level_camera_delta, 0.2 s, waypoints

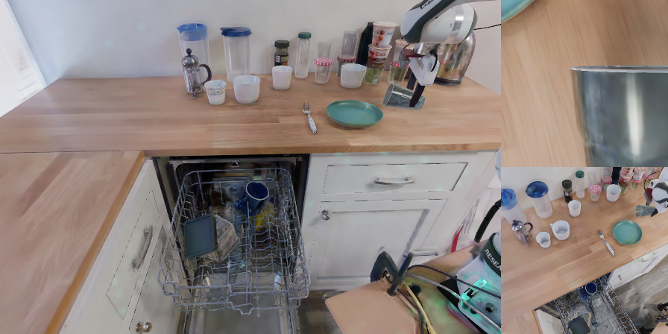R 571 431 963, -3 100 1, 25 0 97, 82. Camera 470, -1 60 80, 100 2 0

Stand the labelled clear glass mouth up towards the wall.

R493504504491500467501
